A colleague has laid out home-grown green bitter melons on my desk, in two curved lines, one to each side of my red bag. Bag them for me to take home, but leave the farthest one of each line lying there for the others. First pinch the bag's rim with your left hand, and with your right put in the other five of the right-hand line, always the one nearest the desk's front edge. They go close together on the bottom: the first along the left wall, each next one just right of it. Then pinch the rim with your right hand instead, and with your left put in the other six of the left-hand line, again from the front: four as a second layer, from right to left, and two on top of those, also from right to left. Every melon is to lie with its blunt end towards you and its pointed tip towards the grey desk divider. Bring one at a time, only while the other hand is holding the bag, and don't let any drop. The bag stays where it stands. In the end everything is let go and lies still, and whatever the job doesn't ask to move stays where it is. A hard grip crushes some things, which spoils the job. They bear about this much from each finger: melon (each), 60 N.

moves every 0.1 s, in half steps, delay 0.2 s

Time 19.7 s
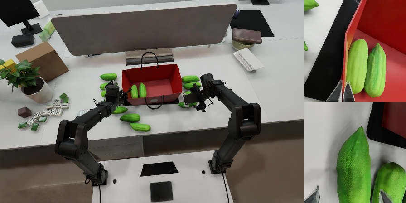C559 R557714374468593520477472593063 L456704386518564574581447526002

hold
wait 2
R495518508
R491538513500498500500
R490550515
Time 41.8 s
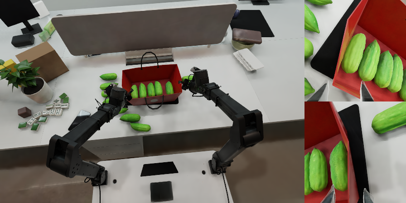C559 R547697393471571564588546489031 L461694372503568573574449544037

R489490505505496507500 L533568397461434508512
R492498501502496504500 L533564395463434506500
R490500499 L531560399465436504500
R490500499 L527554400468438503500
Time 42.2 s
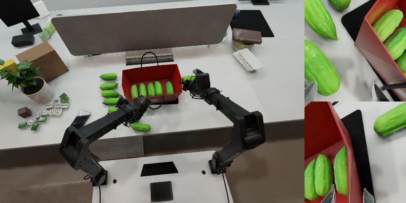C559 R547697394469566569585552489031 L473703355480582553551463577059

R494500499 L521546414472448501500
L516538425474458499500
L499522452481476504500
L489510471489490507500
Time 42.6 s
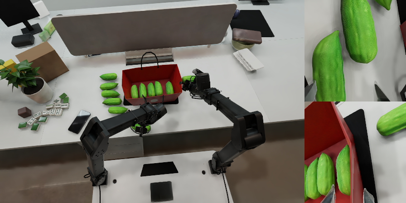C559 R546697394467565568584553491031 L482711341469590530520475595060

L482504482493498509500
L484504482493502509500
L484504484491502509500
L484504484491502509500
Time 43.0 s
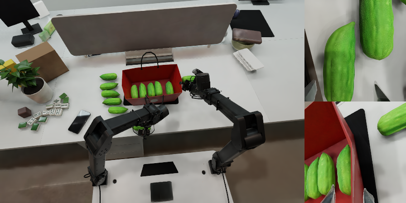C559 R546697394466565568584553491031 L483713338469592525511477597060

L487504487493502507500
L493504491495502506500
L496504496
hold
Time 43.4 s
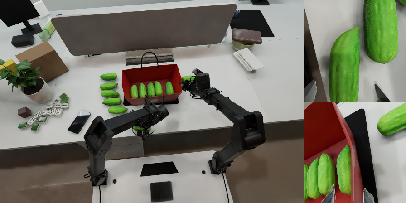C559 R546697394466565568584553491031 L481713337466591523512480597060

hold
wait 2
R498494502497496494500 L486490517506512503500
R496488502491492487500 L474478534512524505500
R490478501486486476500 L459462562521540508493
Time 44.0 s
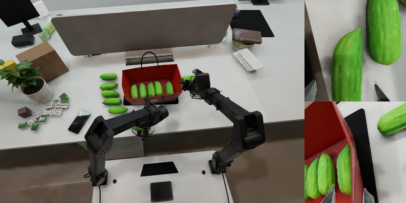C559 R546697394467565568584553491031 L481714336465591522514482597060

R484478498481484468500 L447452581527550509493
R474486495476482461500 L444446589529556507480
R469494493472482459500 L446444591531558507483
R459508490470482457509 L450444593534560504483
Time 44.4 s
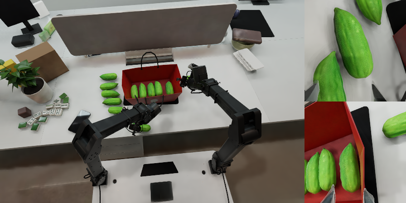C559 R542691396470574560591541495031 L472708346470587540538473589051

R457518489470484457509 L450444593534560502491
R457534487470486457513 L458450598532560497500
R463542488472488459509 L461458601533562495500
R473552487472488459512 L473480600531556495500
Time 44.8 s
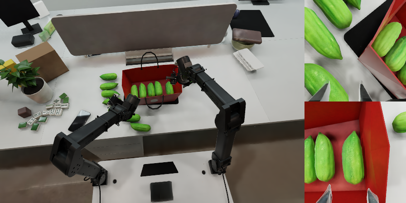C559 R532692397484588544598517502040 L460699362487577562564459565031

R483554490474490459508 L484494597529552493500
R497554490478492463505 L504512579521538494500
R505550488481494468500 L514518562517524496500
R511538491485496472500 L519516544512512497487
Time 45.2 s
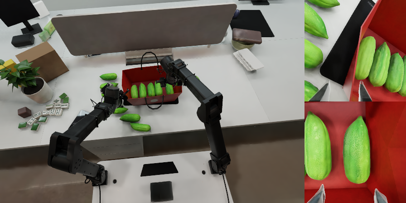C559 R524703397502596528600496508054 L453699378510569572578449537031

R515532492489498475500 L518508536510506497487
R515516490492498483500 L511494525510502497475
R513502491495498489500 L505486515508502497481
R511494495 L497488508506500499494
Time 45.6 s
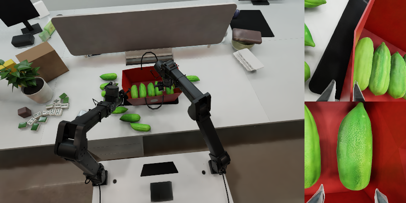C559 R524711396515597520598483512054 L456705385517566573580447529013

R509496495 L497492506
R509498495 L497492506
R509496495 L497490506
R506498497 L497492506
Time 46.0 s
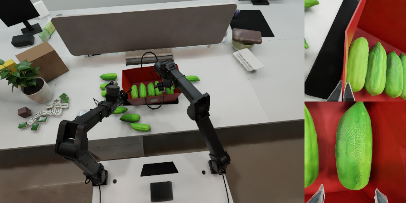C559 R525711396516597520598481512054 L457704385518565574581447526002

R504498498 L497492506
L497492506
L499492506
L499492506
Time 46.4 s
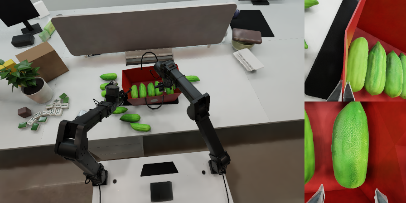C559 R526711396518597519597480513054 L457704385519565574581447526002

L497492506
L497494506
L500494504
L500494504
L497494506
L500494504
L498494504
L500494504
L500494504
L498494504
L498496504
L500496504
L500496504
L498496504
L500496504
L500496504
R499514508504502502500 L498496502
R498528518506504503500 L498496502
R497530526508504505500 L500496502
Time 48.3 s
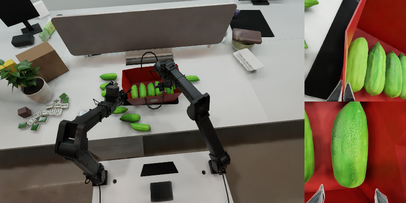C559 R526711396518597519597479513054 L457704385519565574580446526002

R499526526508504505500 L500496502
R502528520 L498498502
R502524516
R503522512
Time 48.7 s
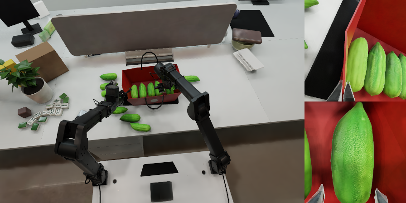C559 R525717399517596521597480511054 L457704385519565574580446526002

R501520512
R499512508500500500460
R500502502500500500460
R498496502500500500460
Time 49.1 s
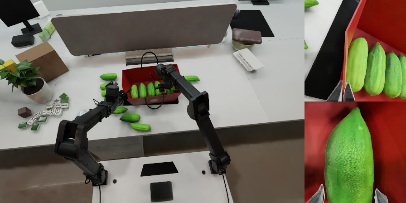C559 R526721401517596521598480510052 L457704385519565574580446526002

R496494502502500500460
R490494499502500500460
R484494498
R482496498
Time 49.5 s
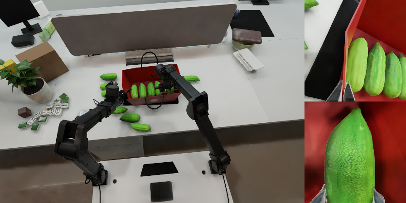C559 R526721401517596521597480510049 L456704386519564574580446526003

R488498501
R494498501
R498496502
hold
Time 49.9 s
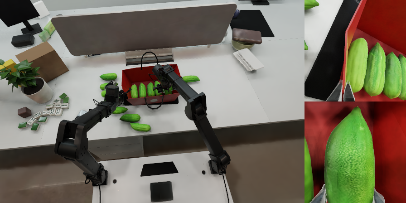C559 R523721400517596521597480511049 L456704386519564574580446526003

hold
hold
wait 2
R500496502500500500514
R500496502500500500505
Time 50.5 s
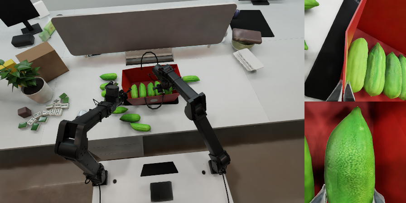C559 R523721400517596521597480511049 L456704386519564574580446526003

R499486494
R497476486500500502500
R499452486505502509507
R501430492512502517508
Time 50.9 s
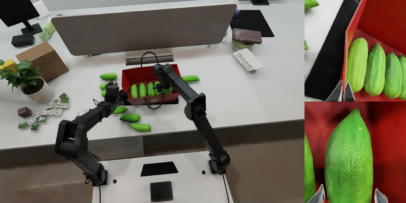C559 R523720400518596522597480510054 L456704386519564574580446526003

R512416505525506531500
R521414512532508542496
R539414514535512550481 L500498500500500502518
R545416509535514552482 L500498500500500502518
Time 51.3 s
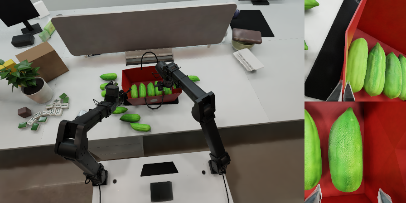C559 R525707397508595530599489507060 L456704386519564574580446526003

R552434499535514554479 L504494480494502499513
R559448496535516554487 L505512450480506500500
R549478497533514552493 L514506423476494501509
R536496498533514550500 L526504404474482501508
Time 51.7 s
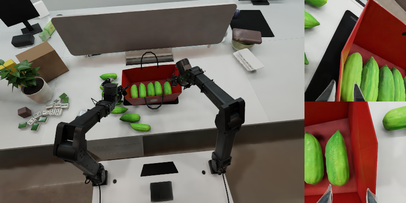C559 R538695396486586549598519496034 L453697388514559580579445527019

R516512498527512545500 L542526384465466504518
R506512503524510539500 L547544376459454506515
R495498508517504526500 L549564376455446505527
R491486511511500513500 L547572382455442503520
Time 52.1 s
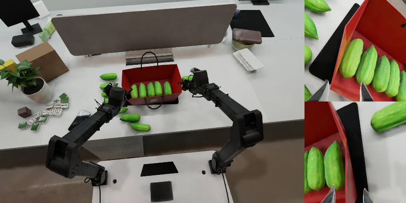C559 R547698393471571564589545489030 L460693374502565576574448543037

R489480511507496507500 L542580384455440503512
R491488505506496505500 L539578381455438503500
R491488505506496505500 L534572385458438502500
R493488505504496504500 L530566387460440500500
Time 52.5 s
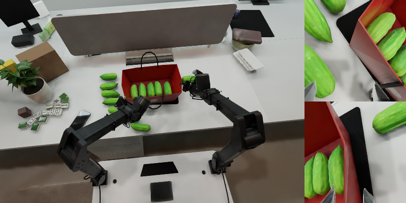C559 R547698393468566568585552489030 L473701356481579558551458575061

R496492504 L521556400464450498500
R496496502 L516546409466458500500
L499530436473476505500
L485520454479490508500
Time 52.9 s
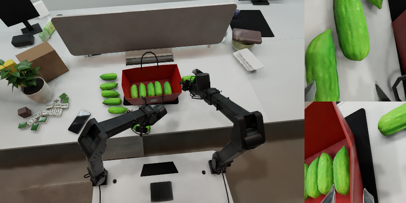C559 R546697394466565568584553491030 L483710342471589536520469593061

L477512465483498510500
L479512468485500510500
L479512468485502512500
L479512468483502512500
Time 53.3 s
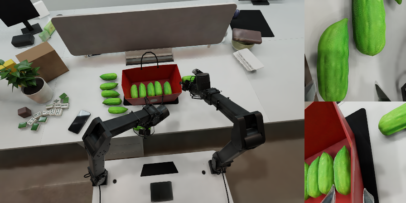C559 R545697394466565568584554492030 L484712340471590531512471595061

L483510474487502511500
L490506483491502505500
L495502491
L496500496
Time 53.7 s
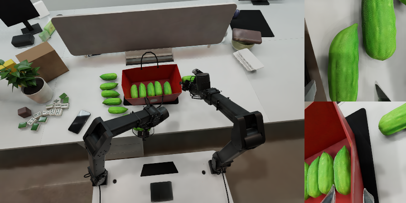C559 R545697394466565568584554492030 L482713336467591526514477596061

hold
hold
hold
hold
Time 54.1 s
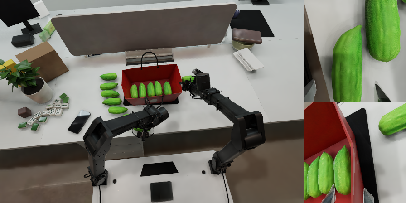C559 R545697394466565568584554492030 L482713336467591525514479597061

R489516509502502498500
R478534516
R476538518500502500488 L497520506
R482534516500504500488 L493540511
R493516511502504500475 L495548514
R499502506502504500480 L495546514
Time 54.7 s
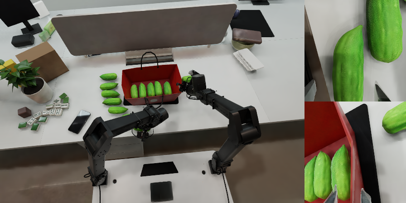C559 R542702396466565568585553492023 L481715336467591525515479597061

R504496502502502500493 L497538514
R502496500 L499534512
R502496500 L501520508502500502460
R500496500 L504506504502500502460
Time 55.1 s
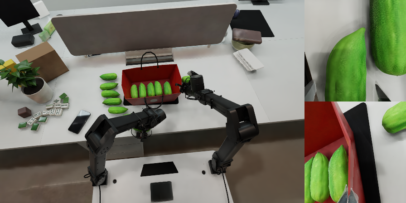C559 R541704397466565568585552492003 L479723338467591524514479597061

L502498502502500500460
R502496502 L502498502500500500460
R502496502 L507470507502506500460
L515440514504510502460
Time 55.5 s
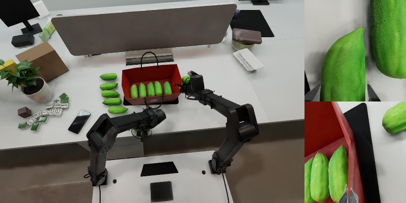C559 R541704397466565568585552492003 L479725338466591524514479597045

L526404537510524503490
L532384556514536503490
L534386578516546504490
L533396592516550502490
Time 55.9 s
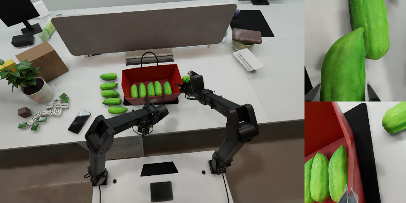C559 R541704397466565568585552492003 L484713342470591529523477595045

L533414608514554499490
L534426620512556499490
L541450627509560495490
L545464629507564491490
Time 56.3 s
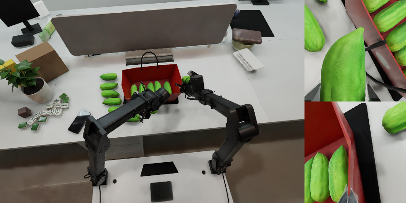C559 R541704397466565568585552492003 L491694359484588544550469581045

L547488632507566489490
L546504634507566489490
L554532620509564489490
L560550603509564491490
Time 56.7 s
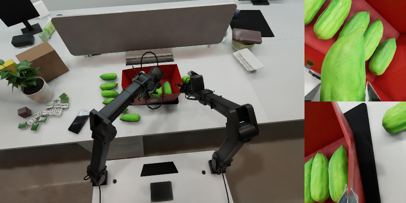C559 R541704397466565568585552492003 L498690383507588547575464556045

L569558572513558493490
L574562546515554495490
L565546533515538495490
L553534530515524495490
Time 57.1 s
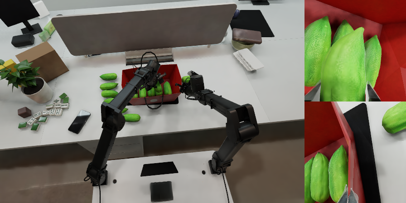C559 R541704397467565568585553492003 L506703400526587542588461526045

L537518526513512495490
L530510525511506495490
L520498518509502495490
L513494513507500495490
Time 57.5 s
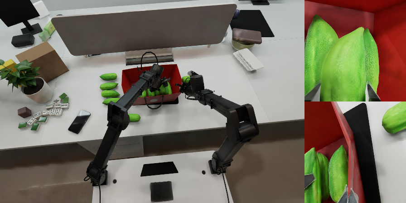C559 R541704397467565569585553492003 L513712403532586540591460512045

L507492511506500497490
L507492511506500497490
L505492511506500497490
L503492510
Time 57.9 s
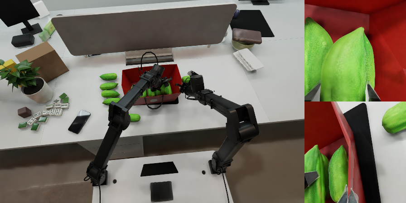C559 R541704397467565569585553492003 L515712404534585541591459511045

L501492508
L501492506
L499492506
L500494504
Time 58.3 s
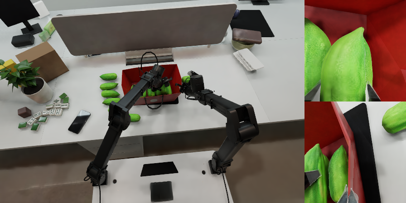C559 R541704397467565569585553492003 L515712404534584542590458510045

L502494502
L502494500
L502496500
L502496500
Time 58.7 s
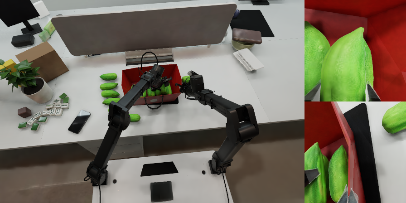C559 R541704397467565569585553492003 L515712405534584543590458510045

L502496500
L502496500
hold
L502498500498500500514
L502498498498500500505
L491488489
L476482477494496501500
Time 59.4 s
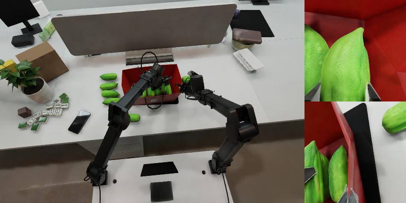C559 R541704397467565569585553492003 L515710406535583544590457509049

L443450472494478501507
L413430467494462499507
L398432453492446503510
L395440443491436507507
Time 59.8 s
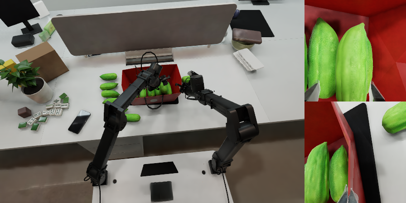C559 R541704397467565569585553492003 L509704400532584544589458516054

L408456416491430513507
L429468394490428515500
L436498383489426513500
L430526384491424511500
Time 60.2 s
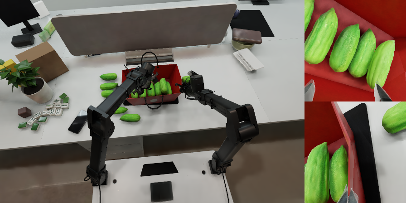C559 R541704397467565569585553492003 L491691388509586549578463551064

L425552392491424511500
L426564398493424511500
L431576414491426511500
L433584427491426511500
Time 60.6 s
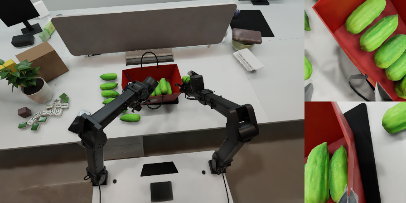C559 R541704397467565569585553492003 L480695366483589542550471582065

L441578446491438509500
L448570458491450509500
L468540477495470508500
L485518488495486506500
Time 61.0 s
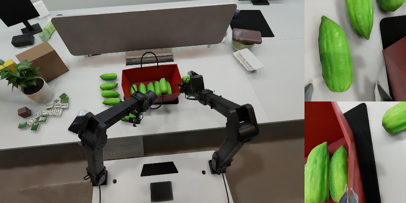C559 R541704397467565569585553492003 L470709354466590527514477596065

L492506495495496506500
L493506493495498506500
L491506491495498506500
L491506491495498506500
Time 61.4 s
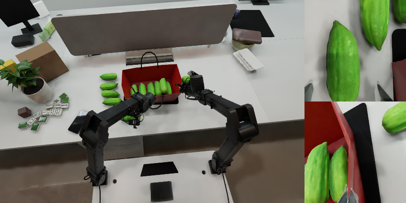C559 R541704397467565569585553492003 L468712353463590524506477597065

L493504493495500506500
L494502497
hold
hold
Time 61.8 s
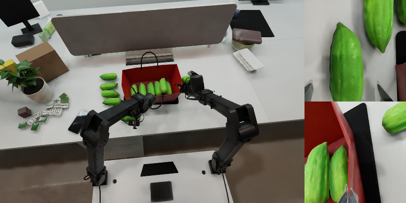C559 R541704397467565569585553492003 L467713352462590522505479598065

hold
L495520506
L489542511502498500500
L489550513
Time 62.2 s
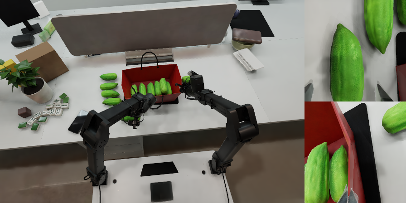C559 R541704397467565569585553492003 L467713352461589521506479598065

L490544515
L495534514
L495532510
L497516506500500500460
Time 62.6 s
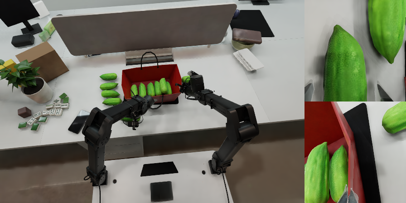C559 R541704397467565569585553492003 L464722354460589521504479598065

L500504502500500500460
L500496502500502500460
L502496502500502498460
L508470503502506500460
